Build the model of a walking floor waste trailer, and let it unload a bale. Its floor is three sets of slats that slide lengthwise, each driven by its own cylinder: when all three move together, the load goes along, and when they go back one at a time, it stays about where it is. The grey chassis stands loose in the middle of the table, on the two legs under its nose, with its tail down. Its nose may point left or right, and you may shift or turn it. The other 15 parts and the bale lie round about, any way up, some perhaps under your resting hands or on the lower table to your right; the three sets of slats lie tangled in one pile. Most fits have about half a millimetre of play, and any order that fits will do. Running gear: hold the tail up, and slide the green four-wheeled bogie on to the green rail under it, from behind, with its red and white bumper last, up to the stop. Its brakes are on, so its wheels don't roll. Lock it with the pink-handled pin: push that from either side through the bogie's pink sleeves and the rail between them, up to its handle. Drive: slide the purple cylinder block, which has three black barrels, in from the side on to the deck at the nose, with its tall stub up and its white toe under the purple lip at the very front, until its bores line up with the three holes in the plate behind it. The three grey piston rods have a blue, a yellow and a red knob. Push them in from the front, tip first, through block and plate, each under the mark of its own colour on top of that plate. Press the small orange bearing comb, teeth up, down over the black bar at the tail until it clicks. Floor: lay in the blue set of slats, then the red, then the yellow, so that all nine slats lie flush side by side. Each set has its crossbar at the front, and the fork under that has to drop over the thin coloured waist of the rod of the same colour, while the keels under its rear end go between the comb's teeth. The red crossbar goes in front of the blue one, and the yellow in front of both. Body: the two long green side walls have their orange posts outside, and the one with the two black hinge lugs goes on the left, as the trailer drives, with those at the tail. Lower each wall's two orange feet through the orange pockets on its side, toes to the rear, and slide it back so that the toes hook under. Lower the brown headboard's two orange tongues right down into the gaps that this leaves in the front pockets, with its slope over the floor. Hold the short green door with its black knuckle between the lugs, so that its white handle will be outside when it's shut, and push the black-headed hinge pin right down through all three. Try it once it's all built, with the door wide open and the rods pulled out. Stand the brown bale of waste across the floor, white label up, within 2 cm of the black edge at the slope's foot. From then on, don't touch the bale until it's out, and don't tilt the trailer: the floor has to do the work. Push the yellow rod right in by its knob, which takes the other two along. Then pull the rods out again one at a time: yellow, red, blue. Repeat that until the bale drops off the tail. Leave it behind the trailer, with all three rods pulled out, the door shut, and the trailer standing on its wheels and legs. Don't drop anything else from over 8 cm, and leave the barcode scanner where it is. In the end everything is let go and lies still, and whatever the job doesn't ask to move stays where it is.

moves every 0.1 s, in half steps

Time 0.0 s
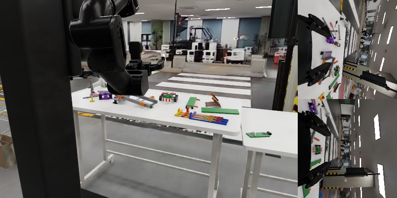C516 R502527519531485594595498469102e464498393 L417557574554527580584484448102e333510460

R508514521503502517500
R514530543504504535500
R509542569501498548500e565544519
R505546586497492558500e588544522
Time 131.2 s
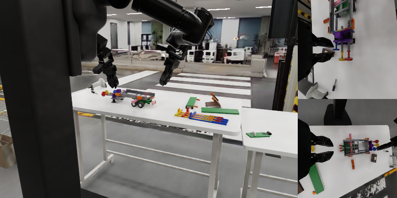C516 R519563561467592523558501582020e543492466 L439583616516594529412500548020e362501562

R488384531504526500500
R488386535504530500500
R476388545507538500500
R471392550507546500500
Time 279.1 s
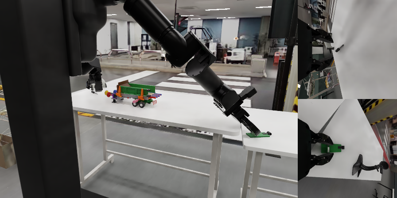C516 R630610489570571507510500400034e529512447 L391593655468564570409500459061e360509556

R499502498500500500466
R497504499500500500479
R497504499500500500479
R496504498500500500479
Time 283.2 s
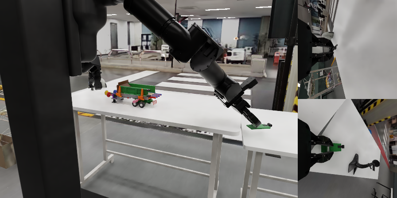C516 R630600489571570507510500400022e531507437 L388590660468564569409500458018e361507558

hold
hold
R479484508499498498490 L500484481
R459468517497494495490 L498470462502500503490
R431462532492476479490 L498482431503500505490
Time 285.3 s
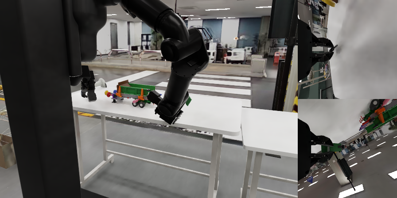C516 R544575524543494590537410477022e523506421 L386599617465563569411500455018e344515543

R397490543483456456490
R400490543484458458490
R402494542485460460490
R412496541488466465490
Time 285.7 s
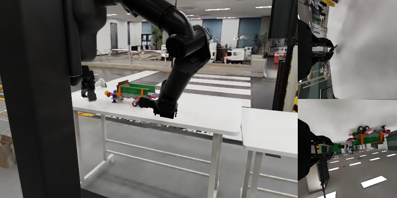C516 R524573532513497599512401495022e526504423 L386599617465563569411501455018e344515543

R424500536490472471490
R442506532493484485490
R456512528500494496490e476528503
R475510517e477524500
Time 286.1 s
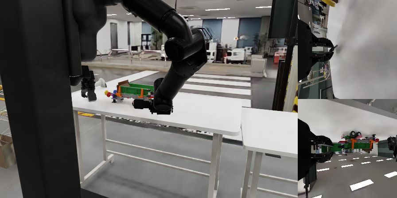C516 R513574538502499600503400499022e526506424 L386599617465563569411501455018e344515543

R494506506
R503502501
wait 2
L500502500
L500506500
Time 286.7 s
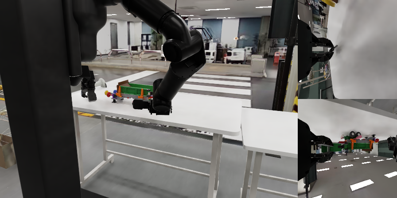C516 R513575539502499600503400499022e524507424 L386599617466563569411501455018e344515543

L499508498
L499510498
L499510498
L499510498
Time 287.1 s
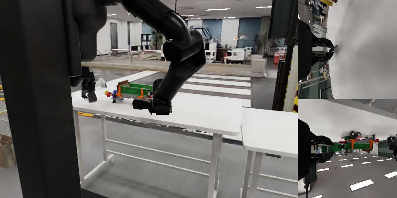C516 R513575539502499600503400499022e524507424 L387600617466563569411501455018e345515543

L496508498
L498504497
hold
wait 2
L499502498500498500522
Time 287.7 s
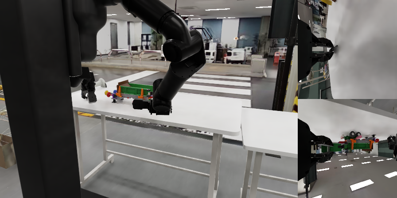C516 R513575539502499600503400499022e524507424 L386601617466563569411501455018e345516543

L499502498500498500522
L500500500500500500519
L498500501500500500509
hold
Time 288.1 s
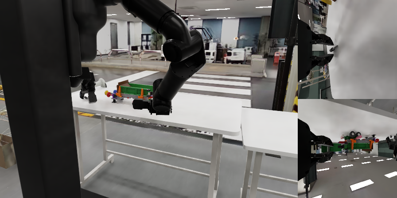C516 R513575539502499600503400499022e524507424 L386601617465563569411501454038e345516542

hold
hold
hold
L509476483
L517454466
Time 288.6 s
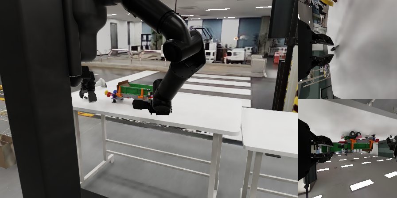C516 R513575539502499600503400499022e524507424 L387598614464563569411500454039e343514543

L519444470486496488500
L513442483469492476500
L503442512460488468500
L502454522455486464500
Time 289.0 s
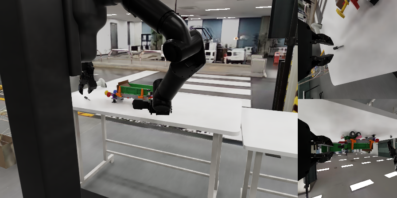C516 R513575539502499600503400499022e524507424 L387591610473584547415502447039e334505547

L494460534454484462500
L492466537454484462500
L484474540456484466500
L482484536456484466500
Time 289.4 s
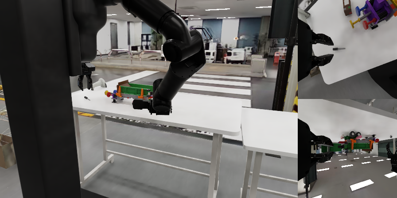C516 R513575539502499600503400499022e524507424 L387587614495599511422503438039e331496552

L482498532459484471500
L484508531464484475500
L491526517476490484500
L489538513489492493500
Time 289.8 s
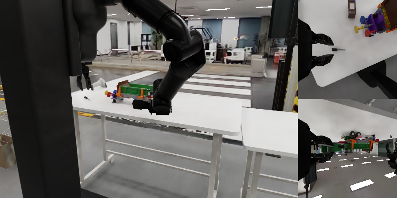C516 R513575539502499600503400499022e524507424 L385589618511599490427501432039e337496556

L497526502495496499500
L497508502
L498498504
hold
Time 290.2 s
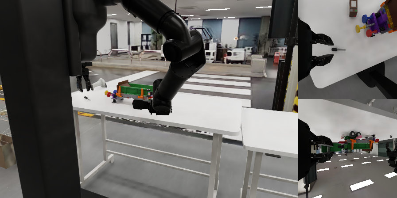C516 R513575539502499600503400499022e524507424 L385592618511599488428500431039e340497557

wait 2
L502522499500506500500
L503546501500508500500
L502554499
L497546499
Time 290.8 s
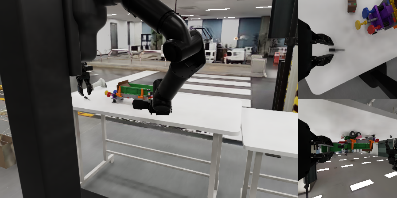C516 R513575539502499600503400499022e524507424 L386600618511599488425500433039e345500558

L497532499
L499520498
L498508501500500500461
L498502501500500500461
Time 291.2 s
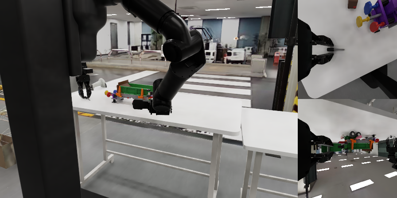C516 R513575539502499600503400499022e524507424 L386603617511599487426499433022e348501559

L499500503500500500470
L501500502500500500486
L501500502501500502486
L500500500501500502486
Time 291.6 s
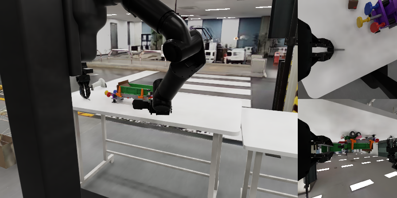C516 R513575539502499600503400499022e524507424 L386603618510599488426499433015e348501559

L499494498
L495490499
L501472502
L503458501
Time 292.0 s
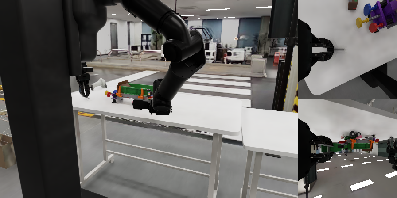C516 R513575539502499600503400499022e524507424 L385600617510599487426499433015e346500558

L504450502
L504450500
L507470500
L504490500
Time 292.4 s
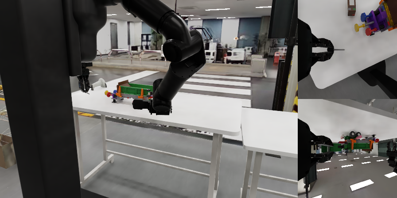C516 R513575539502499600503400499022e524507424 L385592618510599488426499433015e341497557

hold
hold
hold
hold
hold
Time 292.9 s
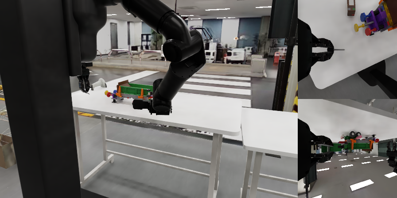C516 R513575539502499600503400499022e524507424 L385592618510599488426499433015e341497557

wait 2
R497502502500502500490
R492502507
R489502509
R491500508
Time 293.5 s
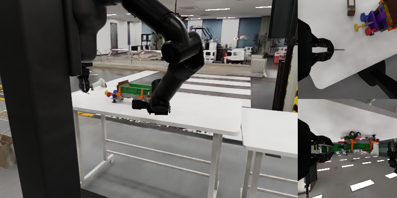C516 R512575540503499600502400499022e523508425 L386592618510599488426499433015e341497557

R491500508
R491500508
R491498508
R491498508
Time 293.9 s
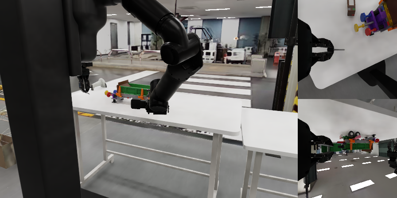C516 R511575541503499600502400499022e523509425 L386592618510599488426499433015e341497557

R492500507
R494500506
R493500504
R495500503
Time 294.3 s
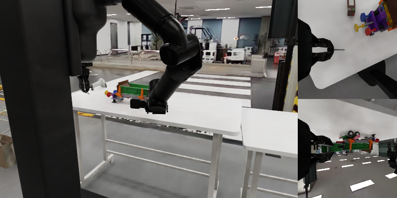C516 R510575542503499600502400499022e522510426 L386592618510599488426499433015e341497557

R495500503
hold
hold
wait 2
L515476493502502499490
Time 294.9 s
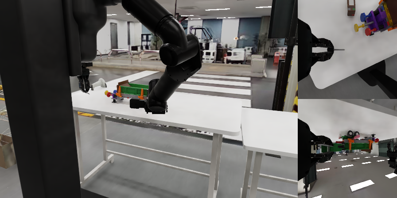C516 R509575543503499600502400499022e522510426 L386592617510599488426499433015e340497557

L528452485
L557436475514518492490
L575432466526530485490
L585434456533540480490
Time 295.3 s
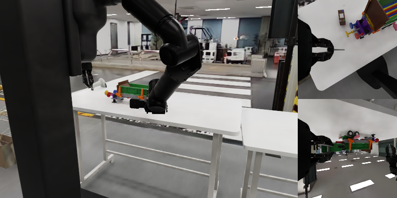C516 R509575543503499600503400499022e522510426 L396579613516599498418512444015e331493554

L591438453535544481490
L595444448535546481490
L596446447536546478490
L596448447536546478490
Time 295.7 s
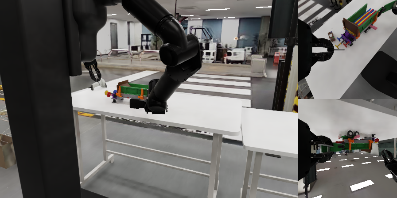C516 R509575543503499600503400499022e522510426 L415568604532593517409535478015e324490550

L595452445537546480490
L599456443537548480490
L598460441537548480490
L599462443537548480490e508524493
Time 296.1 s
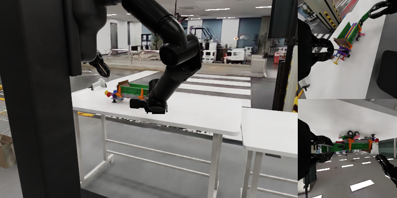C516 R509575543503499600503400499022e522510426 L434558595552581528414547520015e323490549

L601464439536548478490e515532493
L601466442536548478490
L597468444537546480490
L598474441537548480490
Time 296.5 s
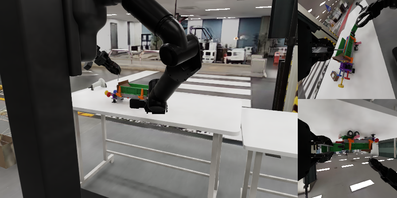C516 R509575543503499600503400499022e522510426 L455551584572564527436547560015e327496548

L600476440538548477490
L597482444538546477490
L594488446537546480490
L590494448537546480490
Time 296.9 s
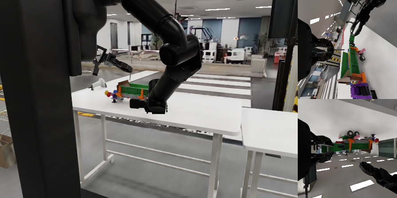C516 R509575543503499600503400499022e522510426 L475547573589544515469533589015e336503550

L590498451537546480490
L586508453536544483490
L584512457538544482490
L571524462530538484490e568536497
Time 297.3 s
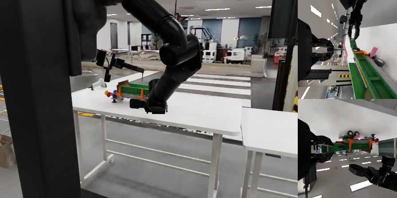C516 R509575543503499600503400499022e522510426 L492547563596529494503509600015e348509552

L559536470525530487490e566534493
L541544483513514495490
L526550489504504500490
L511532496
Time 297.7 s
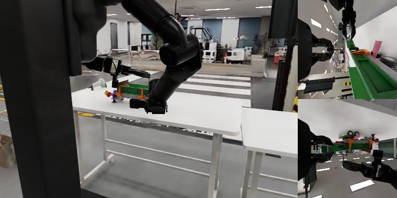C516 R509575543503499600503400499022e522510426 L500553559596525488513500599015e357514550

L501516495
L499504498
hold
hold
L499506498
